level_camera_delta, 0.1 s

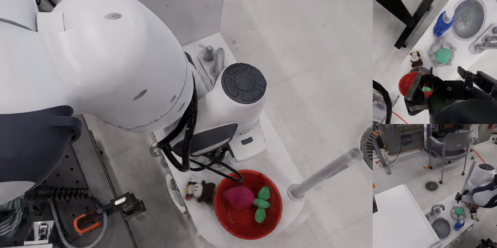R 88 859 270, 0 100 6, 38 -5 92, 79. Camera 981, 0 94 34, 100 0 0

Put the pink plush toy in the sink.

R506477452493497501499
